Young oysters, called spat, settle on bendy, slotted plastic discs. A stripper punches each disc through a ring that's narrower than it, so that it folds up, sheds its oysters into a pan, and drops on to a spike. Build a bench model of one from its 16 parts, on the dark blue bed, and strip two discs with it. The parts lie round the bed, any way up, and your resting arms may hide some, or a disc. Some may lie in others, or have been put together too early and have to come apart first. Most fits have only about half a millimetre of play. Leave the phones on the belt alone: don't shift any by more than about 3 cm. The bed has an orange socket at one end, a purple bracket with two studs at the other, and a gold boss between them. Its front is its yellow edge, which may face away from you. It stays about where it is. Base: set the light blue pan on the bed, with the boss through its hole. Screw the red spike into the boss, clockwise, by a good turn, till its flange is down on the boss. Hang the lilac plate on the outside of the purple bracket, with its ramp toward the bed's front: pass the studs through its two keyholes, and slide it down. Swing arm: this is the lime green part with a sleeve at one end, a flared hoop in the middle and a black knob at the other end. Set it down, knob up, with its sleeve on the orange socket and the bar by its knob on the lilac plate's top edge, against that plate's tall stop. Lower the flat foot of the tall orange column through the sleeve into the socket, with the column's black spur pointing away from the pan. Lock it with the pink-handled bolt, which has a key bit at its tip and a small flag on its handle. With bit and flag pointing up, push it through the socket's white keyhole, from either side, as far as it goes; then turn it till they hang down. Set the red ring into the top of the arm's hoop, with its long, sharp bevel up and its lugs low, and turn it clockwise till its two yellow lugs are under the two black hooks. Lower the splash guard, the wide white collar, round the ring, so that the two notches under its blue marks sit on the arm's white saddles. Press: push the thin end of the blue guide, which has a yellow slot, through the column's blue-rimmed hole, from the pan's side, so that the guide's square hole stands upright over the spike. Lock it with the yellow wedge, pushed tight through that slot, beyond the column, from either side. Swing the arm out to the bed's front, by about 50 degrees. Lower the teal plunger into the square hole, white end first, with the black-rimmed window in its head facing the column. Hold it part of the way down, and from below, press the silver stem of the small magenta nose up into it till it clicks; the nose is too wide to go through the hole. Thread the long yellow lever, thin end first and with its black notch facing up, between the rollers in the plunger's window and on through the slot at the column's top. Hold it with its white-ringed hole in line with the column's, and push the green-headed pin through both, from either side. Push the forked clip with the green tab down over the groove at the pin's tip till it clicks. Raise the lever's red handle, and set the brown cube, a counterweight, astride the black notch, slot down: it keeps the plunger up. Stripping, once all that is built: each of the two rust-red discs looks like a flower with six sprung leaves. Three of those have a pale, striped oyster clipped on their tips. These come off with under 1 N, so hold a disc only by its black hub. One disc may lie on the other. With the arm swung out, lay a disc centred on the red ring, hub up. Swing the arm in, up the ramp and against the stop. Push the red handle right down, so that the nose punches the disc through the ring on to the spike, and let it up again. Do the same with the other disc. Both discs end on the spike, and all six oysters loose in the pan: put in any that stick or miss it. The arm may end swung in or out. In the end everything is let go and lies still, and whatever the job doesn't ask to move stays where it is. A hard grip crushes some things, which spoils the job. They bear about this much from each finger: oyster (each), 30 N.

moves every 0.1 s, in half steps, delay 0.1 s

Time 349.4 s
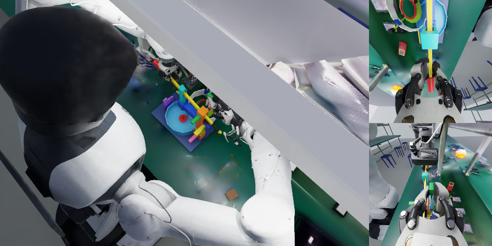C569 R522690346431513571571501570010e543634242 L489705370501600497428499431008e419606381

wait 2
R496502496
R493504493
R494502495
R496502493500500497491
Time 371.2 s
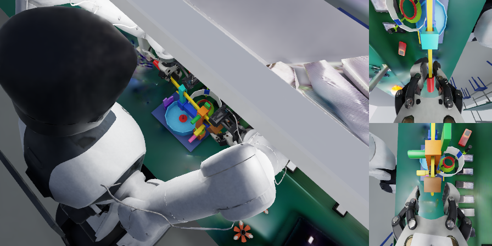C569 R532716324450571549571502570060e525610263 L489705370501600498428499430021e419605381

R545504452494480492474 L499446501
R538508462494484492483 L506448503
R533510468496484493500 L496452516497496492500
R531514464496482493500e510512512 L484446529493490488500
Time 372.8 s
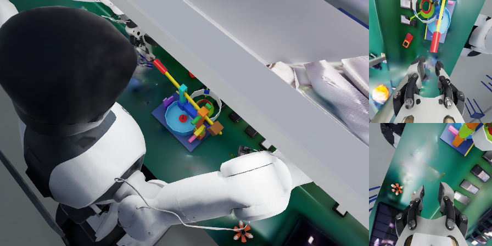C569 R559730292454588509521501598036e534620263 L469686389530594485445505417024e373616393

R535532456497478489500 L468558514493494490518
R531530461498480490500 L472554509491494492511
R531532461500480489500 L493556516491492492500
R535536456500476489500 L512560522493492490500
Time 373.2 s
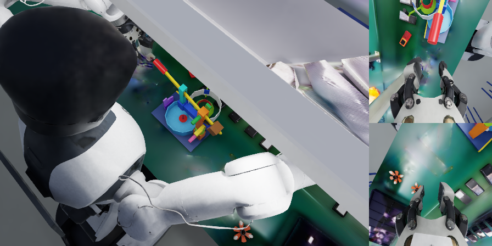C569 R566736283461592501504500600036e537623263 L465696393538591484449506414041e364626397

R529532464500480492500 L512554519493494493500
R524532468500484492500 L522548521494494495500
R526532467501482490500 L538548527494494495500
R526534464501482490500 L543552530494494495500
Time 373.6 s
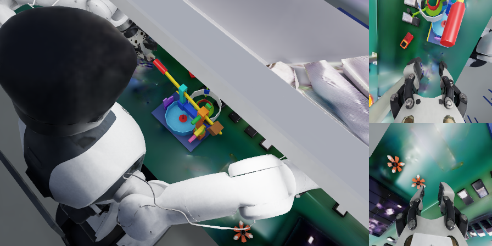C569 R572743276468595496489500599036e539626263 L470706398544588482453505412041e367630400

R518524475500488494500 L529536519497496497500
R516526477501488496500 L529536519497496497500
R522534474503482491500 L542540526496494493500
R523538467501482490500 L545550531494494495500
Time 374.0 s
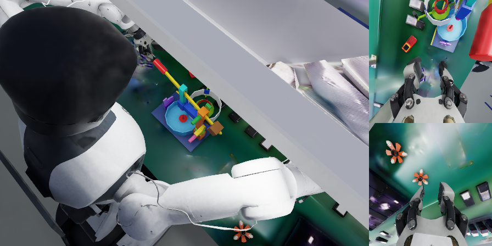C569 R577749271474596494478500597036e541629262 L478714403548586481456505410041e375630403

R513526477501488496500 L530538520
R512530478501488496500 L530538520498496496500
R519538477503482491500 L543542527497494492500
R516542471503482491500 L543548530494494495500
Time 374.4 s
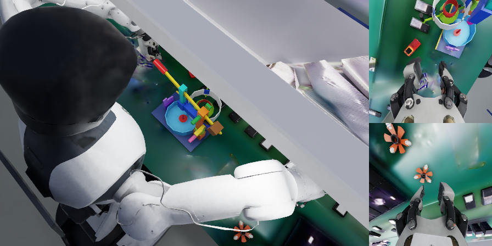C569 R581755267481598493466500594036e542632262 L486722408552583480459505409041e383632406

R511530477503488494500 L530536520497496497500
R508526483503490497500 L526530516497496497500
R508526488503490497500 L526528516
R507526487501490496500 L523526516498498496500
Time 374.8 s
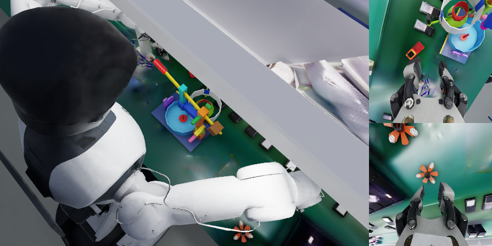C569 R583761263485599493458500591036e544635261 L492729412555581480461503408041e391636408

R504520490501492496500 L520520511
R501516493501494499500 L516518509499498499500
R501514493 L514514508499498499500
R503512494501496499500 L511510505
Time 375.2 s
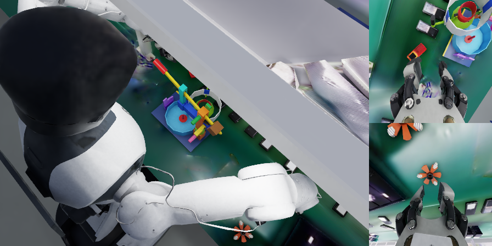C569 R584765262487599493454501589036e545637261 L495732414556580480462504407041e395638409

R503510497 L510508504499498499500
R498508496501496499500 L509506503
R501508496 L507506504
R500508494 L510506504499498499500
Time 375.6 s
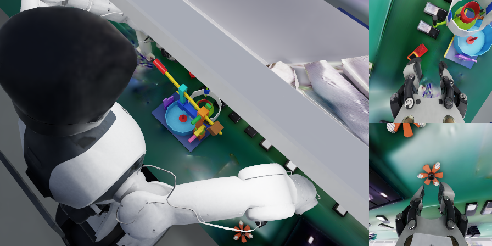C569 R585766261489599493451501587036e545638261 L496734415557580480463503407041e397639410

R501506496500498500500 L509506503
R501504499 L504504501
hold
hold
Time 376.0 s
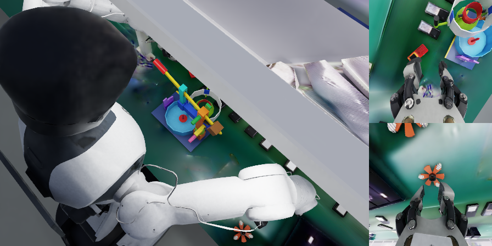C569 R585767261489599493450501587036e546639261 L497735415557580480464503407041e398640410

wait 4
R496514499
R493526499
R489532498
R491526497
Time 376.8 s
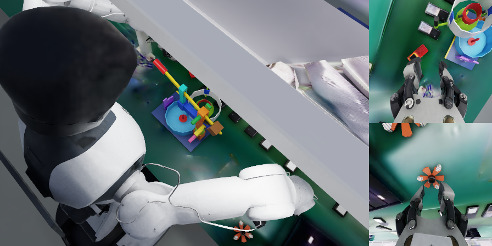C569 R584771261489599494450500587036e546641262 L497735415557580480464503407041e398640410

R497516497
R500514497
R499514499
R496514499
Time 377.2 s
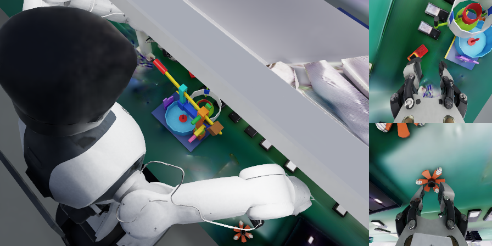C569 R583774261489599493450500587036e547644262 L497735415557580480464503407041e398640410

R499512499
R499512499
R499512499
R499510499
